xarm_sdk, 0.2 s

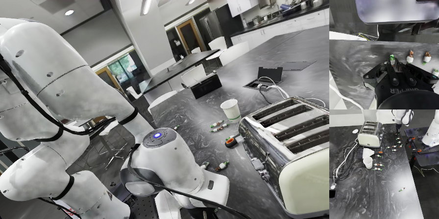R 312 -229 26, 0 0 -100, 7 100 0, 21. Camera 309 -533 512, 13 94 -31, 84 -27 -47
arm.set_servo_cartesian([311.5, -229.1, 25.9, 179.8, -0.3, 176.1])
arm.set_gripper_position(199)

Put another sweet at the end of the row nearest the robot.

arm.set_servo_cartesian([308.6, -232.5, 16.9, 180.0, 0.2, 176.9])
arm.set_gripper_position(0)
